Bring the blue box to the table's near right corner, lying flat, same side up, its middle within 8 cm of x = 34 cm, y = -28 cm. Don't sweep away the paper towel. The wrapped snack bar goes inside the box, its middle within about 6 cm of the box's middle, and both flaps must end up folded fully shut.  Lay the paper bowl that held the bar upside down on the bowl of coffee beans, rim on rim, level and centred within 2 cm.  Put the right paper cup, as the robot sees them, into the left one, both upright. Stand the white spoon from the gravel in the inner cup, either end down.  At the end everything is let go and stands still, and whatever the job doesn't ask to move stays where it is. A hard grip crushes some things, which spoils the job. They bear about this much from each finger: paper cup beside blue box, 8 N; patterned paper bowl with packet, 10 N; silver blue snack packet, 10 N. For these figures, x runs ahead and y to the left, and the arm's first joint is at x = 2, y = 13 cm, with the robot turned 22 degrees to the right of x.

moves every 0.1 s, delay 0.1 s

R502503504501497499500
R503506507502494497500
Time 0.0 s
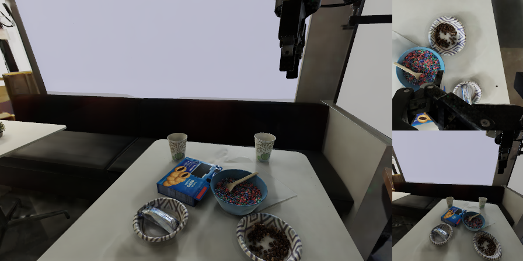C523 R546512345494597475449475418089e655418311

R508514518506486493500
R512520528509479489500
R515527538512471484500
R516530544513466481500
R515532548514463479500
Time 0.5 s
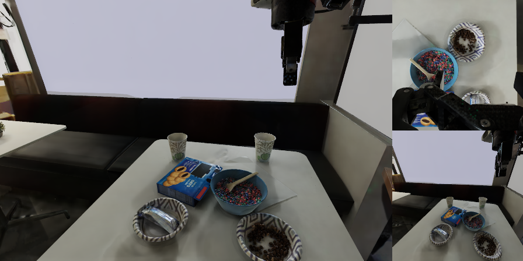C523 R550519353507599485465489407089e649418313

R515533550514461478500
R515532550514461478500
R515532550514461478500
R514531551514461479500
R513532551514461480500
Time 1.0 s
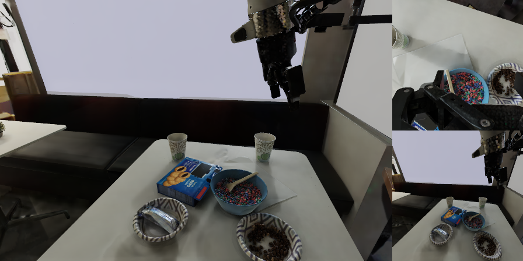C523 R558533371534593515513511402089e636418320

R514533551514461480500
R515535549514461480500
R516535548514461481500
R516535548514461481500
R517534548514461481500
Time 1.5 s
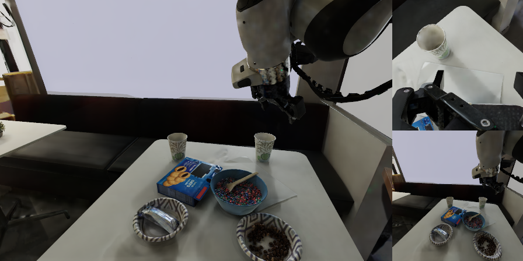C523 R564546390540575552562520424089e625420325

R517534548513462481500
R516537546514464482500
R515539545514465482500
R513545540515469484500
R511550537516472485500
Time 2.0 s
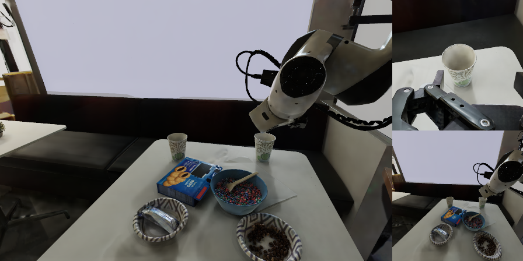C523 R571558409523553582594510468089e615425332

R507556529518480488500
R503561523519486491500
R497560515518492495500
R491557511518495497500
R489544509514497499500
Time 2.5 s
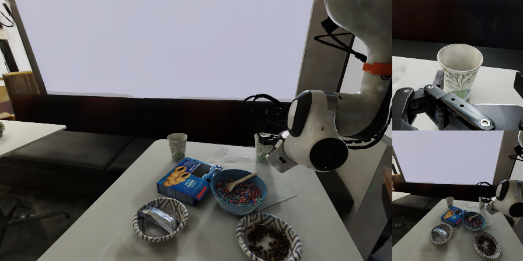C523 R576577417511532594599499489089e596439343

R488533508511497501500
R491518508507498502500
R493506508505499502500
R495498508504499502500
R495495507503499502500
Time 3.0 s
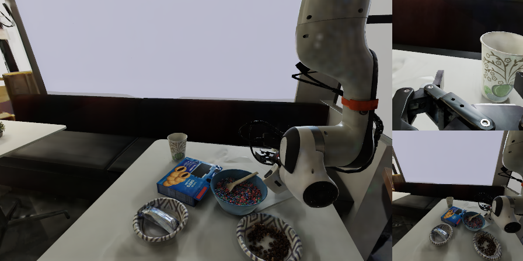C523 R574589417509523597600498491089e583454347

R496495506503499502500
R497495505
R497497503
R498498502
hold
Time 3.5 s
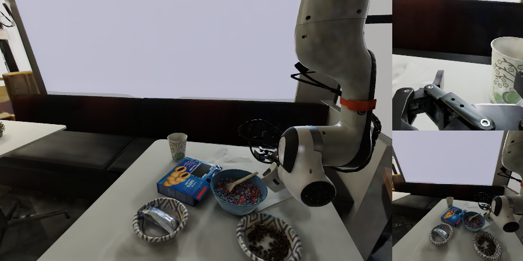C523 R574588419508521597600499492089e582455347

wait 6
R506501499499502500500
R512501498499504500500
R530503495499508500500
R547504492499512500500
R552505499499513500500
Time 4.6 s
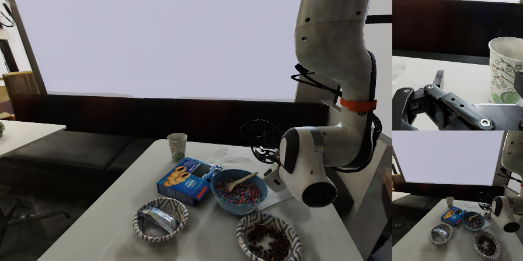C523 R576588419510520597599500490089e582455347

R550506507499512500500
R539507522500509500500
R530508533499507500500
R520510536498505500500
R513513536497503500500
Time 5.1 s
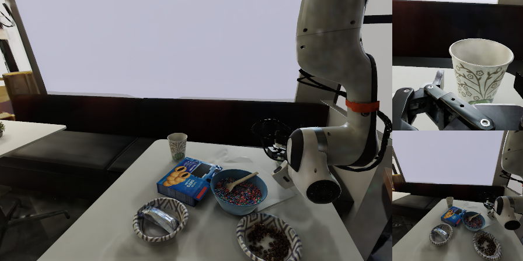C523 R591589425519519596598500481089e583457351

R509513527497502500500
R506512520497502500500
R503510510497502500500
R501509504497501500500
R501507501497501500494
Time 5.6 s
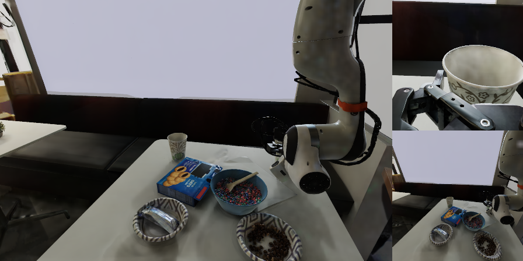C523 R593591434521518596598500479089e583460355

R502506500496501500494
R502506500496501500500
R502505500497501500500
R502503500
R501502500
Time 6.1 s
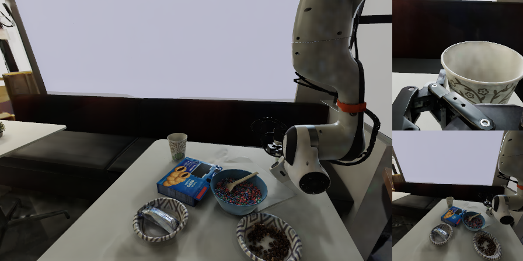C523 R593592434521519596598500479083e583461356

hold
hold
hold
hold
hold
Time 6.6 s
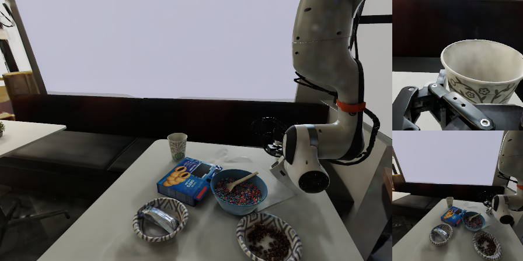C523 R594593434521520596598500478083e584460356

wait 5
R501498500
R501493500
R500488500
R496479500
R493471500
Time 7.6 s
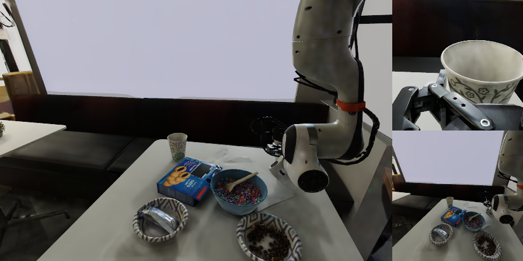C523 R593592435521521596598500479083e584459356

R479462500
R466455499
R449458499499498500500
R437464498499497500500
R428473499499496500500
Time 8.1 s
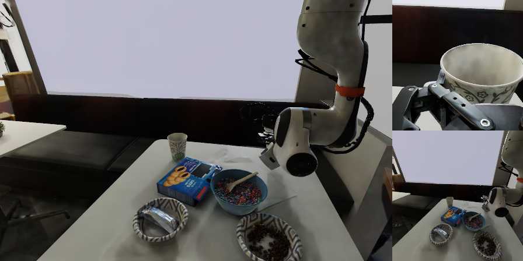C523 R580579437518520596598499481083e589451352

R423482500499495500500
R421487501499495500500
R421490503499495500500
R425493503499496500500
R429497504499496500500
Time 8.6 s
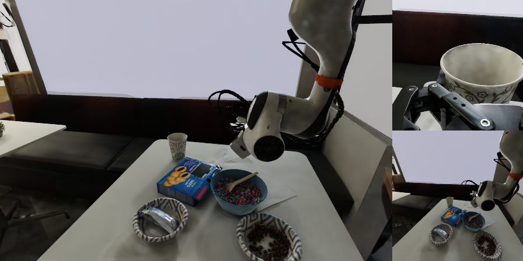C523 R550569439509520597600500491083e589448348

R440502503499497499500
R449506502499498499500
R463510500
R474512498499500500500
R485514496
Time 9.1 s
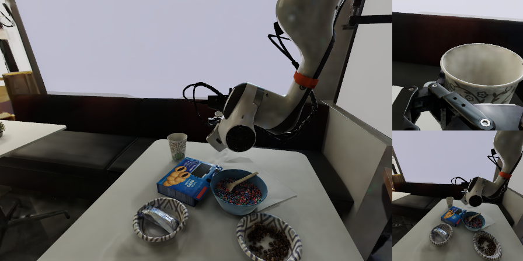C523 R530564441503520598600500497083e586450347

R492515495
R496514495
R497513494
R497513494
R497512494
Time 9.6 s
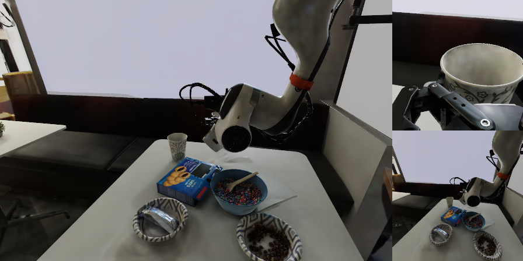C523 R528564441503521598600500497083e585452347

R497511495
R498507497
R500503500
R501499502
R502498503
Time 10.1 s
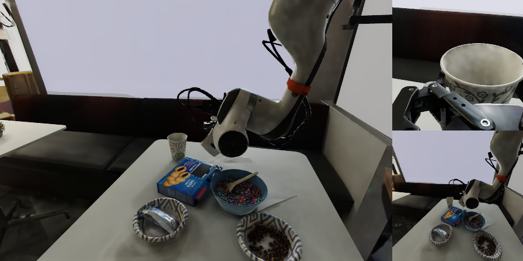C523 R527568439504522598600500496083e583454347

R502497501
R501498500
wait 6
R496497500
R491495500
R475488502
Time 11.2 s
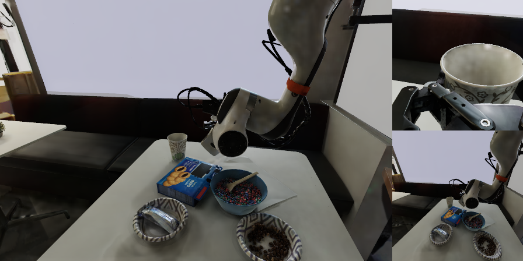C523 R526567440504521598600500496083e583454346

R461482504
R446477506
R436476507
R431483508500499499500
R430491509
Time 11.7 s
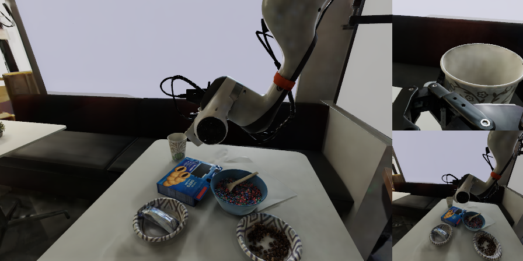C523 R511557441503521598600501497083e581455345

R432503510500498499500
R434511511499497499500
R442516511499497499500
R450516511499497499500
R463515510
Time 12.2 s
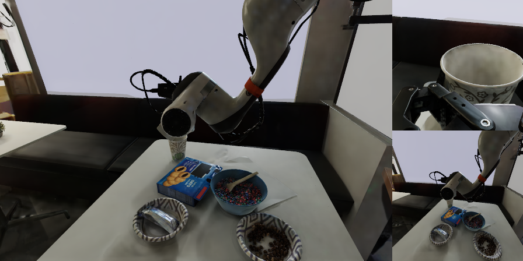C523 R488554442499521598600500501083e576465345

R472512508
R483517506
R490522505
R494534504
R496543503
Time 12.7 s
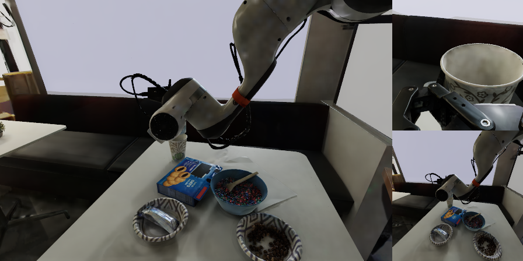C523 R480557444497521598600500503083e572474346

R497548503
R497549504
R497545504
R497539504
R496531504501501503500
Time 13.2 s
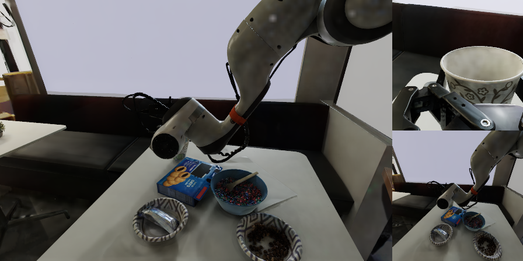C523 R480572443498522598600497503083e570484347

R497525505501501503500
R497517505501501503506
R498511505501501503506
R499507504
R500505504
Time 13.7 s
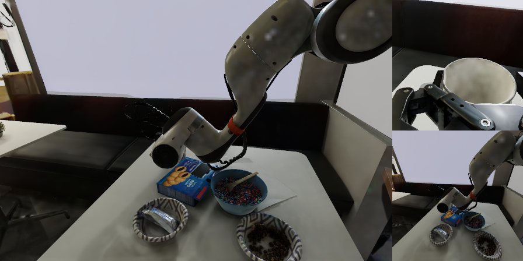C523 R479578444498522598600498503089e569490348

R501505504
R501506504
R501506503
R501505502
R500503501
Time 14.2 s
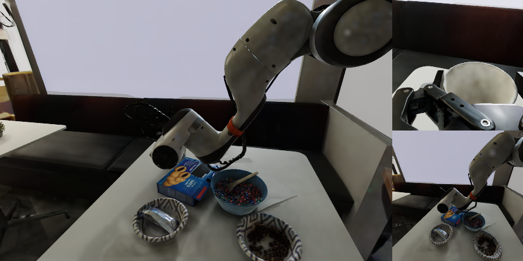C523 R479579444498522598600499502089e569491348

hold
hold
R501498500
R501498500
R502499500
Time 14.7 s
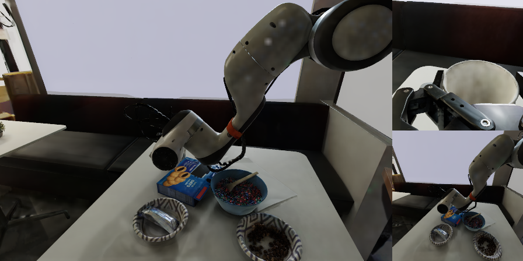C523 R479580445498521598600500502089e569492347

R502499500
R502499500
R502499500
R502499500
R502499500
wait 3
R501498494
R501497488
R501493474
R501489461
R503484451498500500500
R506481447496500500500
R519474450484503500500
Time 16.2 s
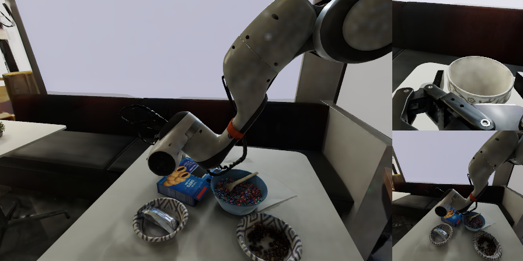C523 R479578436498521598600499502089e568487344

R532469454473505501500
R542467463464506501493
R547468470459505502493
R551475477457505503482
R552483481456505505488
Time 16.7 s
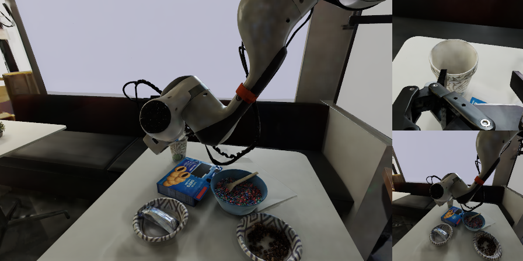C523 R488570422507554584600501491081e576465345

R551494482458505508477
R548502481460505511487
R545512480464506516488
R542518478466507520500
R541525476469508525500
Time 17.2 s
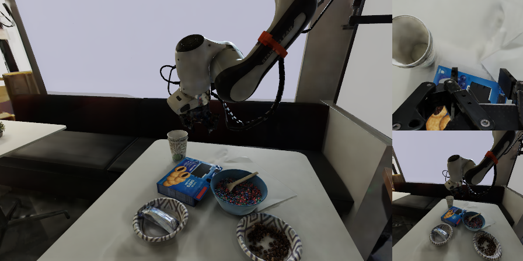C523 R507571418505590544597506476056e596447357

R541529475472510528500
R536528477478509528500
R531526479482507527500
R517520483491503524500
R505516488498501522500
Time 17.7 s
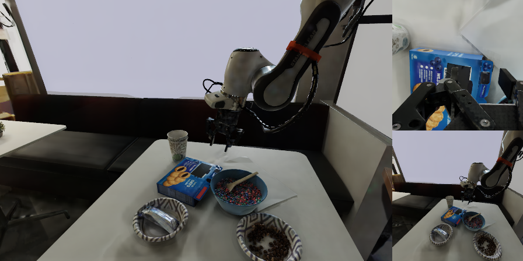C523 R522585412478597514587526457056e610445367

R496511492502499517500
R492508494504498512500
R490502496503497507500
R489498498503497505500
R490495500502498503500
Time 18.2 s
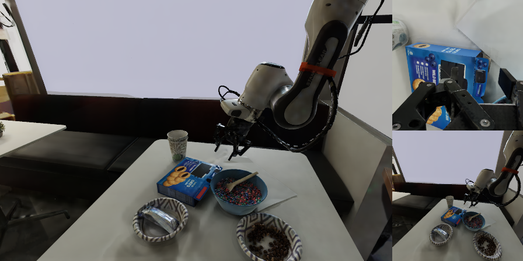C523 R524590409463592514581539456056e609447369

R493496502502498503500
R494496502502498502500
R494496502502498502500
R494497502
R495498502
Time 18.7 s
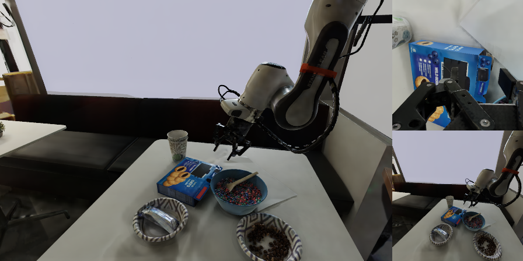C523 R523589409461591514580541457056e609448369

R496498502
R498499501
R499500501
hold
hold
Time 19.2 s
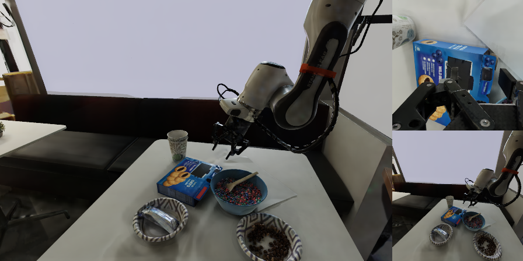C523 R522589409460591515580542458056e608448369

hold
R501505500500499503500
R502508500501499506500
R505518499502498513500
R508528497503498519500
R506534495503498517500
R502538497503498513500
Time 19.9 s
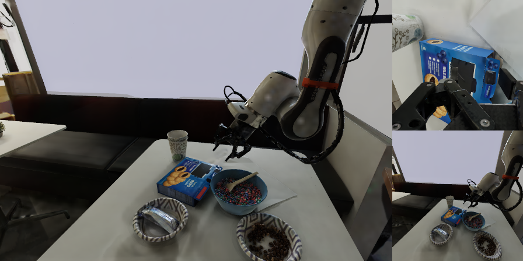C523 R523592410447583516574554460056e604453370

R493534501503499507500e495540523
R485528505503499504500
R483519508502500503500
R485513509
R487507511
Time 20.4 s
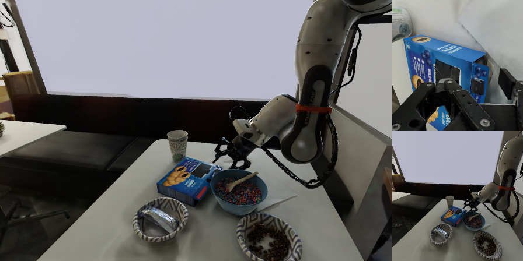C523 R521603408441579516570560462056e599466376

R489503511
R491499510
R493496509e512500509
R496493507e515495508
R498491506
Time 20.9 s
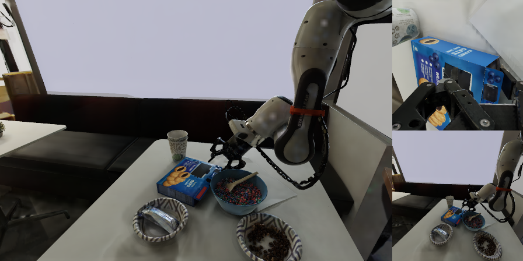C523 R517603410439577517568562462056e599468377

R499489505
R499487505
R499487506501500497500
R498487506501500497500
R503492503500500497500
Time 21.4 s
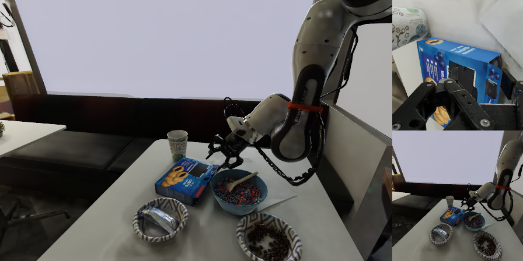C523 R514600411438576517567563462056e601467378

R508497501500500497500e512492504
R515503498500500497500
R521507495500500497500
R521508493
R517507493
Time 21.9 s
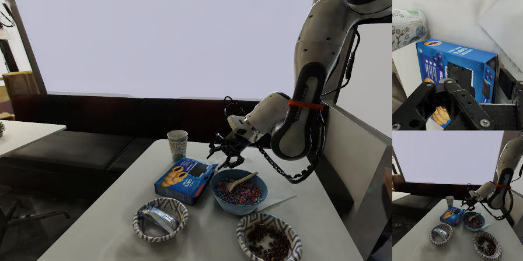C523 R516601411439577517568562462056e602466379

R512503496501500499460
R508501498501501499460
R507500500501501499460
R506500500501501499460e508498504
R505500500501500499467e508498504
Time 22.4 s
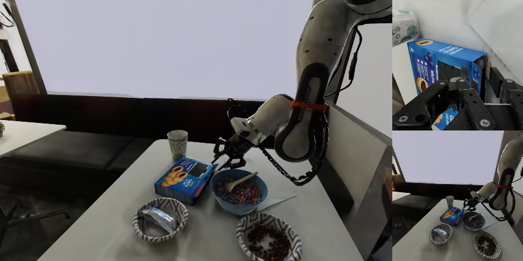C523 R519602410439578516569562462029e603466379

R505499499501500499477
R505500499500500499486
R504501499500500499495
R506503499
R506503499
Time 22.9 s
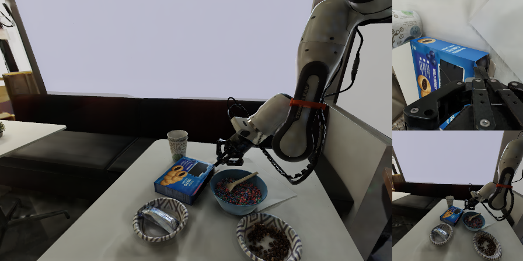C523 R519601410439577517568563462002e604466380

R505503499
R504503499
R504503500
R503503500
R502503500
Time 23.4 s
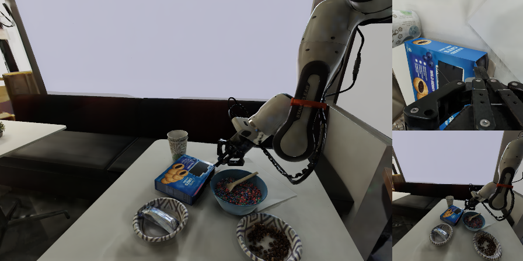C523 R519601410439577517568562462002e605466380

R502503500
R502503500
R502503500
R502503500
R502503500
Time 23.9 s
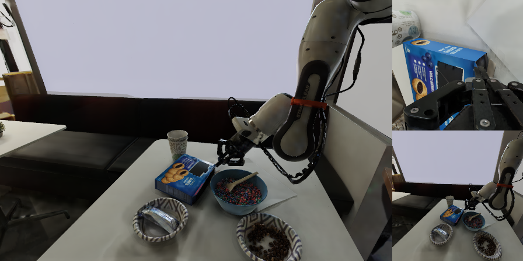C523 R520601410439578517569562462002e605465380

R501503500
R501503500
R501503500
R501503500
R501503500
R501503500
R501503500
R501503500
R499498500499500497498
R498492499497500495498
R493482499495500491498
R489471499493500488498
R482459503491501486499
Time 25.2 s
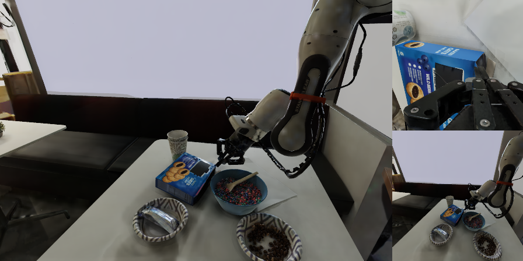C523 R520601409445583514574555461002e606462378

R475447508491501486498
R469438515491502484499
R467435519491502483499
R464434522489503480499
R460434524488503477499
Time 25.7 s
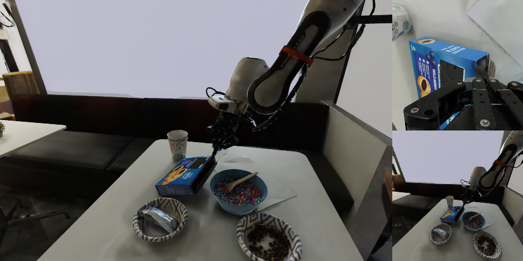C523 R516586410470595500586526456002e613450374

R458431526487505477499
R456430528486507477499
R461427525488516483499
R467428524491525488499
R490439521495535494499
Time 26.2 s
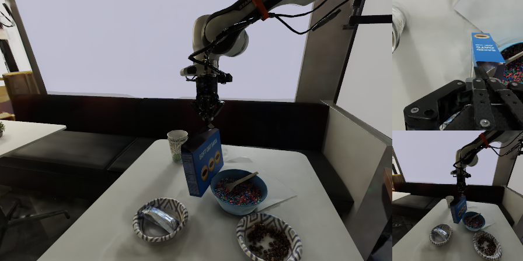C523 R511559413503598482585488449002e608450371

R509448518498541498499
R532458512501546500499
R550461506503549500499
R559464502505551499499
R562466499507552499499
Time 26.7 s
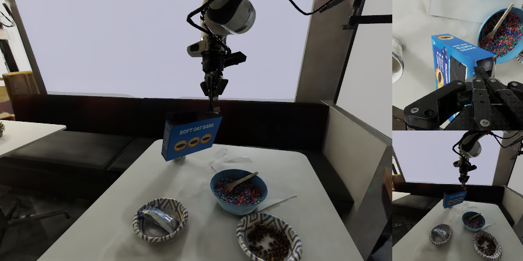C523 R518543414497596472550477417002e613443366

R559473499508552499499
R554479501509552499499
R548486504509552499499
R542491506509552499499
R535495509509552499499
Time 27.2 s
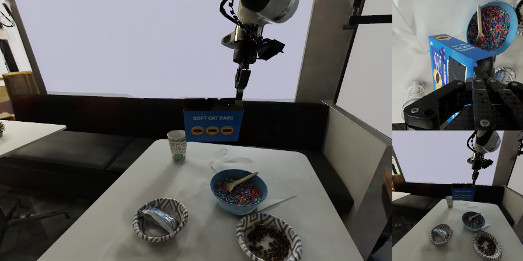C523 R537537412487596476498475403002e625427350

R530498511508552499499
R525501513508552500499
R522503515508552500499
R519505517508551500499
R516506517508551500499
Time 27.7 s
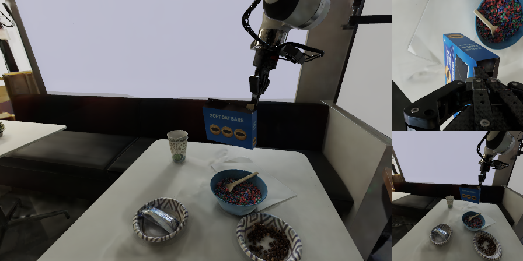C523 R551542411480598490435480427002e629421336

R515507517507550501499
R515508517507550501499
R517508516508549500499
R519508516508549500499
R521508514508548500499
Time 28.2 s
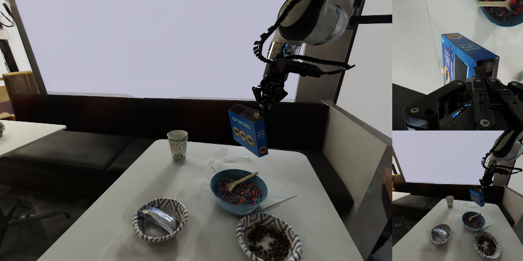C523 R559551412482598503404483479002e630420333

R522508512508547500499
R525508509508546500499
R526508506508545501499
R529509502508544502499
R531510499508543502499
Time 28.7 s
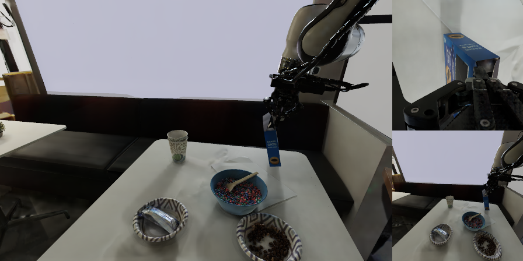C523 R573561410493599512408489537002e631420333

R533510496508542502499
R532510495509541503499
R520510502508533503499
R507511509508525504499
R486507526504514503499
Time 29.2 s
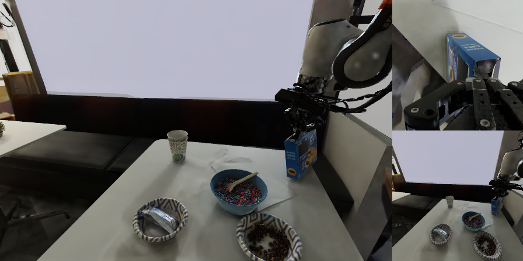C523 R590571404506598516437491577002e632420334

R468507538501507503499
R456508552497503501499
R450511559494501499499
R445518563492500498499e483536573
R442524564491500498499e478544576
